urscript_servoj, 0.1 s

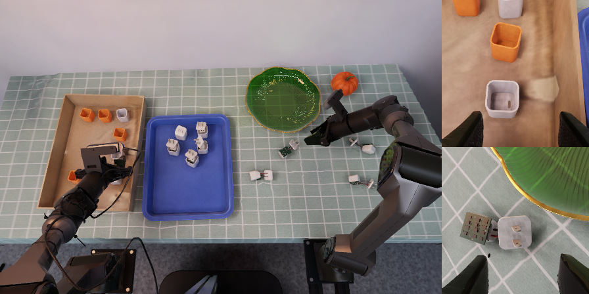R joints -23 114 -66 41 66 -87, 340 -288 71, 5 61 -79, 68 -60 -42, 41. L joints 4 72 -17 61 -8 -63, 281 290 95, 68 -5 -73, -1 -100 6, 47. Camera -3 -2 900, 36 -1 -93, -4 -100 0
servoj([-0.3955, 1.9840, -1.1594, 0.7191, 1.1482, -1.5224]) # right
rq_move(150) # right
servoj([0.0690, 1.2632, -0.2990, 1.0641, -0.1472, -1.1065]) # left
rq_move(132) # left

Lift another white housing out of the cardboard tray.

rq_move(147) # right
servoj([0.1139, 1.3535, -0.3389, 1.2258, -0.1280, -1.2169]) # left
rq_move(134) # left
